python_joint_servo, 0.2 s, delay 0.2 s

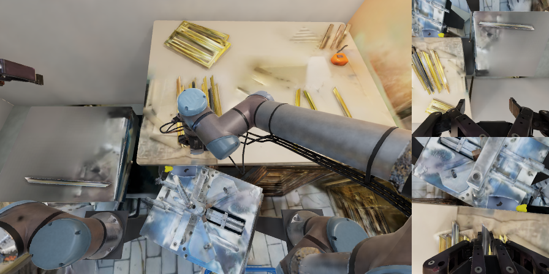R joints 127 -75 113 -127 -90 33, 329 35 86, 0 -1 -100, -9 100 -1, 17. L joints 73 -126 112 -101 -82 -15, 369 447 423, 46 0 -89, -1 100 0, 88. Camera 72 9 764, 40 -2 -92, -1 -100 1
right.servo_j([2.222, -1.316, 1.969, -2.214, -1.565, 0.579])
right.gripper.move(0.017)
left.servo_j([1.267, -2.207, 1.959, -1.770, -1.434, -0.268])
left.gripper.move(0.088)

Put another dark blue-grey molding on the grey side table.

right.servo_j([2.255, -1.330, 1.912, -2.148, -1.568, 0.610])
right.gripper.move(0.000)
